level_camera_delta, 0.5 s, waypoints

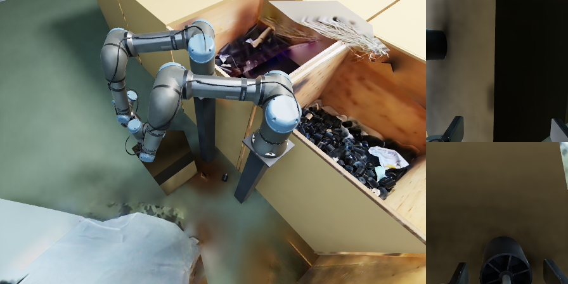R -429 1194 611, 0 100 0, -88 0 -47, 76. L -485 1240 768, 56 67 -49, -50 75 44, 88. Camera 1674, 0 87 49, 100 0 0

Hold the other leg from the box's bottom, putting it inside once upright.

R500505500500501499496 L500500499500500500500
